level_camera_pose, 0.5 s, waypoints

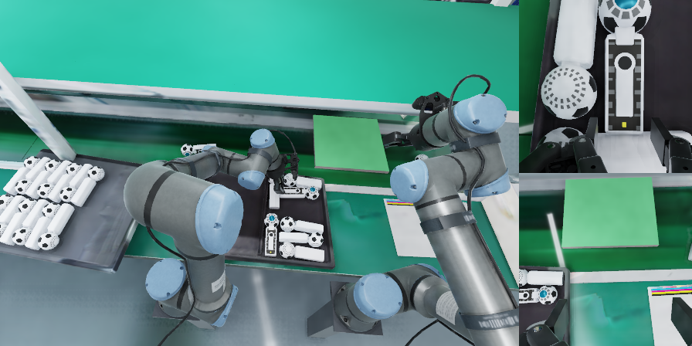R 438 621 534, 3 88 48, 100 1 -8, 87. L 113 959 597, 31 95 0, -4 1 -100, 49. Camera 1039, 2 82 57, 100 -2 0
R609655383503588548600501492087 L528740399531595500496501400049

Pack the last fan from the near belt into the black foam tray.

L519732405554584504503503400048
